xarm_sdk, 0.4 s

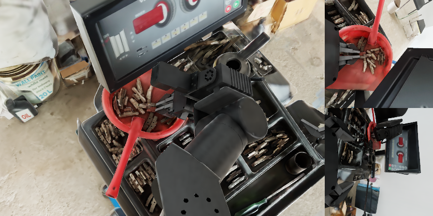R 356 -231 153, 95 15 -26, 16 -99 1, 107. L 562 23 84, 45 39 -80, 74 -67 9, 9. Camera 292 234 809, 34 -26 -90, -58 -81 1
right.set_servo_cartesian([356.5, -230.5, 152.5, 178.5, -75.0, 10.7])
right.set_gripper_position(850)
left.set_servo_cartesian([562.0, 22.8, 84.3, 173.6, -35.9, 51.7])
left.set_gripper_position(69)

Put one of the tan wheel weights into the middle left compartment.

left.set_servo_cartesian([562.2, 23.2, 94.7, 173.7, -36.0, 51.5])
left.set_gripper_position(0)
